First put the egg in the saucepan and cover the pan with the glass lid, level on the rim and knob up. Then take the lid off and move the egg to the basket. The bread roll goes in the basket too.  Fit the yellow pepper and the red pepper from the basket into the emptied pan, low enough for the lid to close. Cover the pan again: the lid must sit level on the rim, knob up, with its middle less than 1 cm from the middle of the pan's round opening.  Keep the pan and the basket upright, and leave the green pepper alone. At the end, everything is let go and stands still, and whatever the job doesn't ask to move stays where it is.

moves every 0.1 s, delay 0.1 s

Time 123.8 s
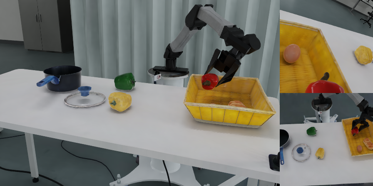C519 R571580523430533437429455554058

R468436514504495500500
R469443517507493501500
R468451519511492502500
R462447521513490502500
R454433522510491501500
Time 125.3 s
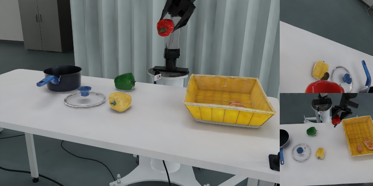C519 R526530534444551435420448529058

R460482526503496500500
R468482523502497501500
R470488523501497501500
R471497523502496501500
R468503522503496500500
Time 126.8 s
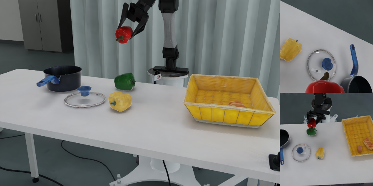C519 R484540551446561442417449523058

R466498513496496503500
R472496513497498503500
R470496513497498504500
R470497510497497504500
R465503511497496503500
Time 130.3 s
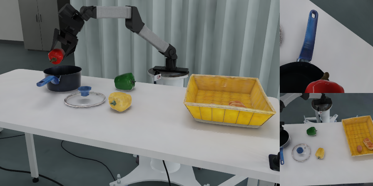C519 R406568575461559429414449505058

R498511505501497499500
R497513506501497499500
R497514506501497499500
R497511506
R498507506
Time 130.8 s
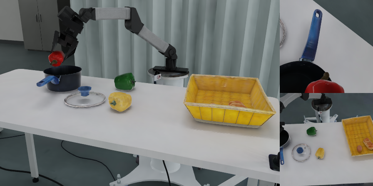C519 R406571574464559427414449501058

R498505505
R498505505
R498505505
R498505506
R498505505
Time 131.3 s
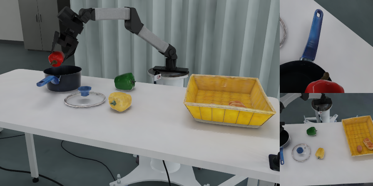C519 R406571575465559427414449501058

R499504504
R500504502
R502504500
R502504499
R502503499
R502503499
R502503500
R502503500
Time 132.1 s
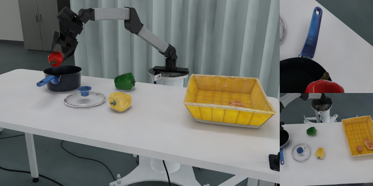C519 R405572576464559427414449501058

hold
R500498499
R500497499
R500497499
R500497499
R500497499
R500497499
R500497499
R500497500
R499497500
R498501500
R498504500500501501500
R497508500500501502500
R496511500500501503500
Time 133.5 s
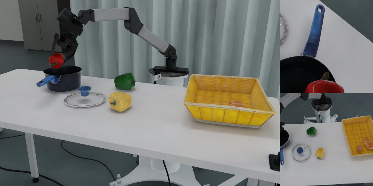C519 R406575576466560428413451500058

R494503501499502505500
R490492499497502509500
R487485499496502511500
R486480499496502513500
R486476498495502513500
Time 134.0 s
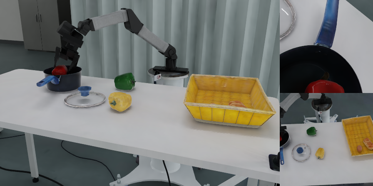C519 R407590577469564429410456499058

R486475497495502514500
R486482498495502513500
R487488499495502511500
R488495500496502510500
R490498501496502509500
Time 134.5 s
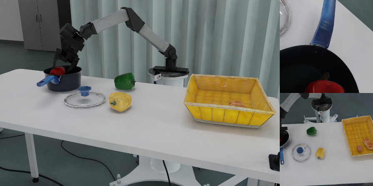C519 R405591576464558427414448501058

R490492501496502508500
R489488501496502509500
R488484501495502509500
R489486501495502509500
R490487502496502508500
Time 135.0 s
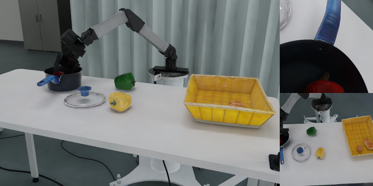C519 R404596575462555426417444502058

R492490503497502506500
R493493505497502505500
R494495505497502505500
R494495506498502504500
R496495506499502502500
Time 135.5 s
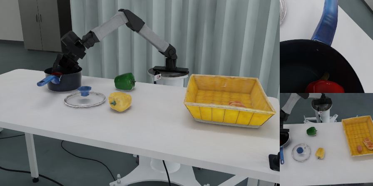C519 R403596574459550424421439504058

R498495507
R498495506
R498495507
R498495507
R498495506
R498495506
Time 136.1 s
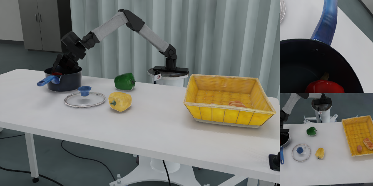C519 R402596575458549423421438504058

R498495505
R499495504
R500495502
R500495500
R500495499
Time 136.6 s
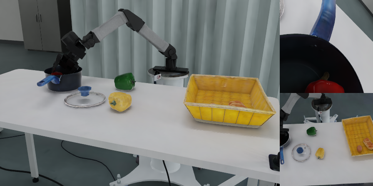C519 R402596576457549424421439505058

R500495498
R500495498
R500495498
R499496497
R499496497
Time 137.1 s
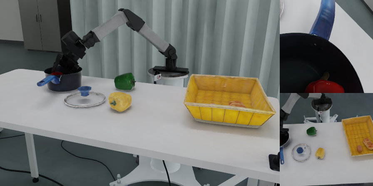C519 R402596577457550425421439505058

R499496497
R499496497
R499496498
R498496498
R498496499
R498497499
R498497499
R499496498499500501517
R499497499499500501517
R498497499499500501511
R498498499
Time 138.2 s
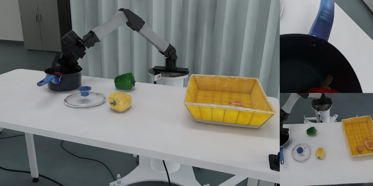C519 R402596577457549425421439506075

R499499499
R499499499
hold
hold
R503493493
R507488488500499499500
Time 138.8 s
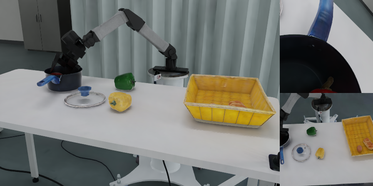C519 R402595577456549424421439506074

R509481486500499499500
R511475484500498498500
R513473485500499496500
R514474487501499494500
R514478489502500493500
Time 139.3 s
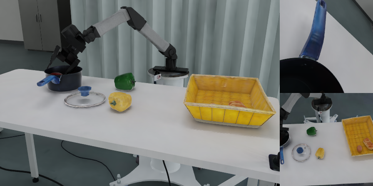C519 R403585571457546422422437506074

R516482491502500491500
R516487492503500491500
R515489494503500490500
R512490496504501491500
R511493496504501491500
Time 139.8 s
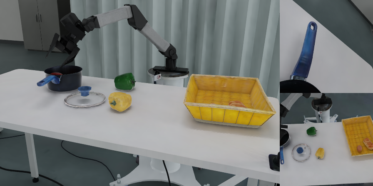C519 R404571565459544420421438507074

R514500494505503489500
R517509491505504486500
R526520485506507483500
R533531481506509480500
R532543485507510479500
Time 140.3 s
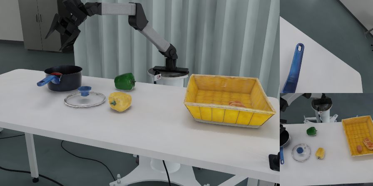C519 R408552560456540420422438512074

R536541487506511480500
R538534490505513482500
R530527496505512486500
R530517493502512490500
R532513491500513491500
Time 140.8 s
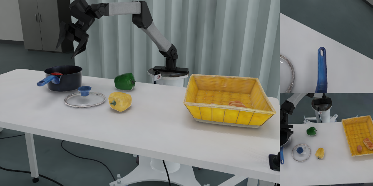C519 R423559551457551426413453519074

R528515493501512492500
R529515488500512493500
R531516486499512493500
R535520488499513491500
R537520486498514492500
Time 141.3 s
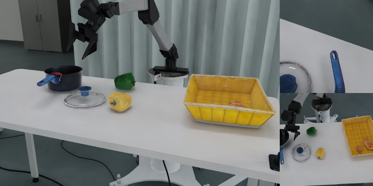C519 R435560546453553430413460529074

R537519485498515492500
R537519486497515493500
R525516492498512494500
R525518494498512494500
R526518492498513494500
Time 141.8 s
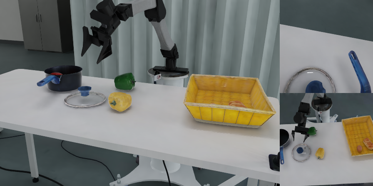C519 R451563538449553433414469540074

R532521491498514494500
R526520493499511495500
R530521491498511495500
R530521491498512495500
R533521491497514495500
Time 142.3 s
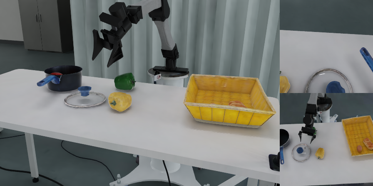C519 R463566532444553436418475551074

R524519495498511496500
R528519493497511496500
R528519492497512496500
R533520490496513495500
R525519494498511496500
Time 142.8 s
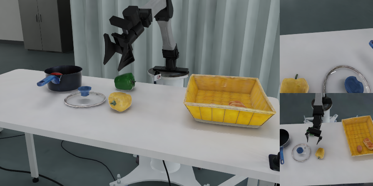C519 R474568526439551439423483562074

R525523493498510496500
R521525496499510496500
R519528496500510496500
R516530498501509497500
R514531498502507497500
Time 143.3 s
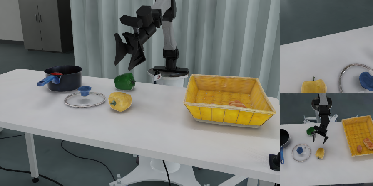C519 R485566521436547440429491570074

R512533498503506497500
R509535500505506497500
R507536501505505498500
R508537500506505498500
R508538499506504498500
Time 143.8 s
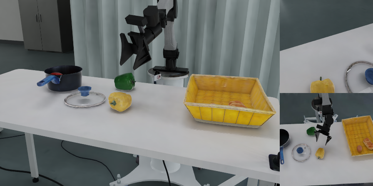C519 R490565519433545441432497574074

R508539499506504498500
R507539499507503498500
R504539500508503498500
R502539501508502499500
R500537501508502499500
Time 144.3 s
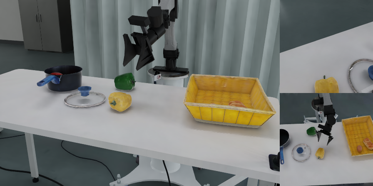C519 R492566518432544441434499575074

R500535502508502499500
R501535501508501499500
R501535501508501499500
R501532501507501499500
R501522502505500499500
